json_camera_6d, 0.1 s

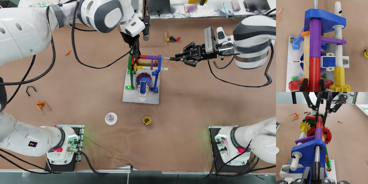R 206 -178 700, -86 8 51, 8 -95 30, 16. L -1 -193 719, 26 47 84, -8 88 -46, 18. Camera 930, -3 -33 -94
{"right": {"position": [0.206, -0.178, 0.700], "rotation": [-0.506, -0.299, -0.809, 0.084, -0.951, 0.299], "gripper": 0.016}, "left": {"position": [-0.001, -0.193, 0.719], "rotation": [0.962, -0.049, -0.270, -0.085, 0.882, -0.463], "gripper": 0.018}}

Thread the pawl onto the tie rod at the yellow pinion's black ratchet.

{"right": {"position": [0.202, -0.179, 0.701], "rotation": [-0.506, -0.300, -0.809, 0.083, -0.950, 0.300], "gripper": 0.000}, "left": {"position": [-0.001, -0.194, 0.719], "rotation": [0.961, -0.050, -0.271, -0.085, 0.882, -0.463], "gripper": 0.000}}
